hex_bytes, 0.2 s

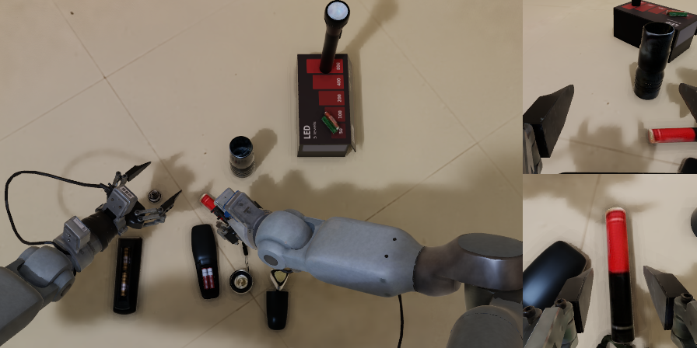R -73 1412 312, -37 87 33, 66 0 75, 44. L -190 1299 363, 64 35 69, 73 0 -68, 84. Camera 1460, 0 96 27, 100 0 0

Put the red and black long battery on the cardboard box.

7DF7FE83B8008008008D1800800800800800800285
